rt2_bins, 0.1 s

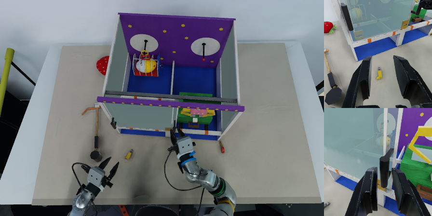R 339 -52 190, 93 33 -15, 33 -94 0, 23. L 232 181 170, 83 -49 -27, -51 -86 -2, 31. Camera 75 -10 1044, 39 1 -92, -2 -100 -1

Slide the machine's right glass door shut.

0 128 128 128 128 129 128 227 128 128 128 128 128 128 156
